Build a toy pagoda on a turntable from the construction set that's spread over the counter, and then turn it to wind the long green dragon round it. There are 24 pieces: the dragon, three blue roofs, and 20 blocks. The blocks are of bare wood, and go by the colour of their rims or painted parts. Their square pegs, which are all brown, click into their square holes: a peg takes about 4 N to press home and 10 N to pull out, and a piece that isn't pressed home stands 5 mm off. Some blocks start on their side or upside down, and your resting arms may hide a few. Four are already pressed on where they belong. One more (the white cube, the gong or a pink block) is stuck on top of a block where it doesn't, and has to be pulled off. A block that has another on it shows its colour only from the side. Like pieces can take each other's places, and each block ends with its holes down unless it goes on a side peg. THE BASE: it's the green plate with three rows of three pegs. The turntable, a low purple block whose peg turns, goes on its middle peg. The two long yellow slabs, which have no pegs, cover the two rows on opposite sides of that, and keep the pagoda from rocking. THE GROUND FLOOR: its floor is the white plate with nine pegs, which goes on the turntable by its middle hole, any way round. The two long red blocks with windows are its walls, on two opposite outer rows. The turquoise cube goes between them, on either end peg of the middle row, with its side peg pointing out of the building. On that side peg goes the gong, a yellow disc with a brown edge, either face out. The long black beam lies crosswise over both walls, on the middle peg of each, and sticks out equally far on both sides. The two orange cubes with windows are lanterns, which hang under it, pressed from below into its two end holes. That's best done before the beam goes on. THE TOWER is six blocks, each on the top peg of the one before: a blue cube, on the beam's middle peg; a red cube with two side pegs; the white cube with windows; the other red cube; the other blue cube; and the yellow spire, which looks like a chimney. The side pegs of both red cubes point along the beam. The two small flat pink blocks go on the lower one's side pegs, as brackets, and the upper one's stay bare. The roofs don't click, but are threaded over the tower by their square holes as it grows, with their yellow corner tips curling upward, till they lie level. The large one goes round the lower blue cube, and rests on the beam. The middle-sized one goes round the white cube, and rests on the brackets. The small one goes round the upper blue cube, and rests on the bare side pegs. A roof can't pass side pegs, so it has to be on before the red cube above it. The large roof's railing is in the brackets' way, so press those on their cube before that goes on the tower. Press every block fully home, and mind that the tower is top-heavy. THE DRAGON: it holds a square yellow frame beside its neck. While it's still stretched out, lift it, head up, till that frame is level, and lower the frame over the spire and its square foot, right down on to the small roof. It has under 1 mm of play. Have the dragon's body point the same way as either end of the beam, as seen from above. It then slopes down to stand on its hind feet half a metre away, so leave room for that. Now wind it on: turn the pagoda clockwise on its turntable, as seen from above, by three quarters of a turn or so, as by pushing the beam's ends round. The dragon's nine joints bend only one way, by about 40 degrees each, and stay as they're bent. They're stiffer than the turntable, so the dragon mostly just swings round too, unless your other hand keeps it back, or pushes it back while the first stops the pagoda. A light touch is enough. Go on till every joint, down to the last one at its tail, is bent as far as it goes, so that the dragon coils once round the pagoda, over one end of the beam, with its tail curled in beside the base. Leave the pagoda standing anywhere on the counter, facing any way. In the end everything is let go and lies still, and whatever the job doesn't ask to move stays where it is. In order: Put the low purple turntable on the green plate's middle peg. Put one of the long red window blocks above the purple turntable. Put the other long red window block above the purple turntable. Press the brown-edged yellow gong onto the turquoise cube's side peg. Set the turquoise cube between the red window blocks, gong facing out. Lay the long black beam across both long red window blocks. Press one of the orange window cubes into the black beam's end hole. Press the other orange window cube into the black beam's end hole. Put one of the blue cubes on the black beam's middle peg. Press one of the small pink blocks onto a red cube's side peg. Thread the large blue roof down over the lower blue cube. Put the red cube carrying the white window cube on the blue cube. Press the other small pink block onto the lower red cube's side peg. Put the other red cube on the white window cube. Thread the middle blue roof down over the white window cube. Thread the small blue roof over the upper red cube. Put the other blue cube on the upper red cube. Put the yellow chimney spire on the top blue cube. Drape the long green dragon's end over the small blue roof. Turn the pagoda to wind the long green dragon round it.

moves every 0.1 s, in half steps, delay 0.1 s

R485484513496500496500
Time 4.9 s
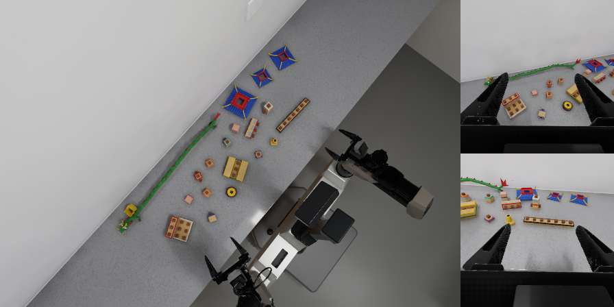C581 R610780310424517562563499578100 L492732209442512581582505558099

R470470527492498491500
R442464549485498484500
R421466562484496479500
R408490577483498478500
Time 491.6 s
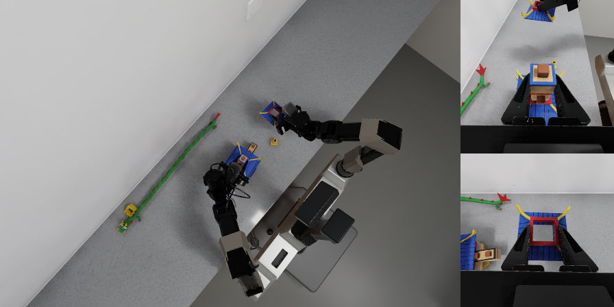C581 R547767336438550560569500572042 L516767287552536578584499445043

hold
hold
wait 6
L492484488
L484468476
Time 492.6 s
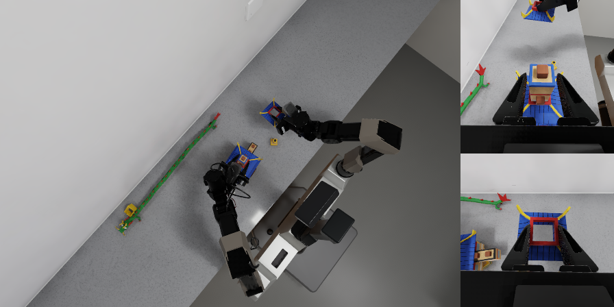C581 R547767336438550560569500572042 L516767287552536577583498445045

R488484484 L475450466
R476470467499496499490 L465436461
R454452439499492501490 L467442460504494502500
R442448423500492503490 L472452463506494500500
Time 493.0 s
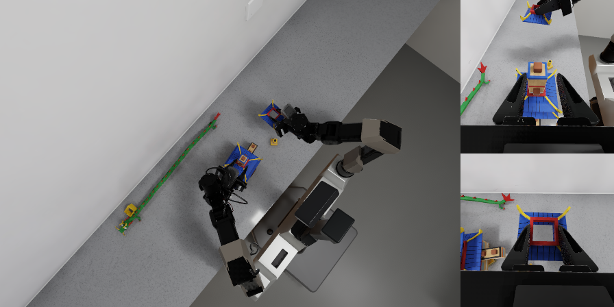C581 R543763331438551560569499572042 L512758280552536578583498445045

R428450404500486503490 L478462463506494500500
R425454398500486500490 L480468462504494499500
R424458394500486500490 L481466461504494499500
R423462395499486501490 L480466462506494500500
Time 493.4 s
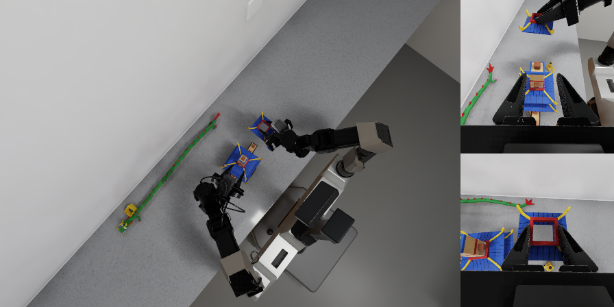C581 R530754312433551555563499577042 L510752274550533580585499447045

R431472404499488501490 L481466461504494499500
R436478413500490500490 L481468461503492500500
R442488420500492500490 L480466459503492500500
R446496425499492501490 L480462459504494499500
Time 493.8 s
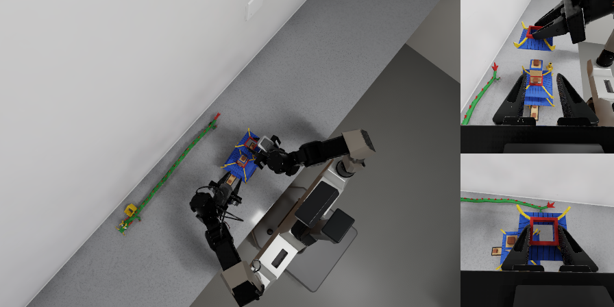C581 R518749295430551550558500581042 L507746267548531582586499450045

R463514447500494500490 L477458453506492500500
R479528468 L475456450506490500500
R491530487 L475454448507490499500
R496528493 L475454448507492499500
